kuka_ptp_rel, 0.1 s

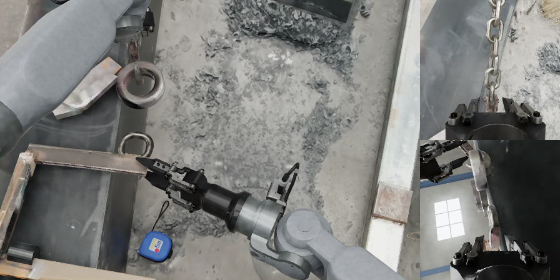R joints -54 67 -10 85 116 -21 -10, 473 92 11, 59 81 -7, -20 6 -98, 37. L joints -22 -77 73 -47 -141 38 -48, 719 81 33, 34 1 -94, 3 -100 0, 40. Camera 126 34 973, 36 -6 -93, -17 -99 0

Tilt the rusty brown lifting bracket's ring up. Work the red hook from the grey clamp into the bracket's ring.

R: PTP_REL {A1 0.30, A2 0.19, A3 -0.26, A4 -0.34, A5 0.03, A6 0.13, A7 0.05}
R: GRIP(35.9)
L: PTP_REL {A1 -0.56, A2 -0.48, A3 1.96, A4 0.60, A5 -0.87, A6 -0.30, A7 1.07}
L: GRIP(39.6)
